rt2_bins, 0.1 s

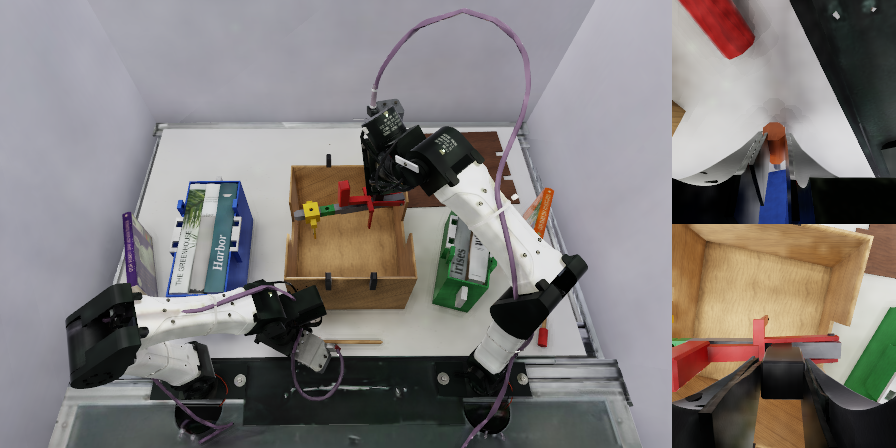R 317 -80 304, 65 13 -75, 19 -98 -1, 26. L 96 145 30, 3 -7 -100, -88 46 -6, 14. Camera -162 15 944, 51 -1 -86, -1 -100 0

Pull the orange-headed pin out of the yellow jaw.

0 128 128 128 128 128 128 255 128 128 128 128 128 128 255
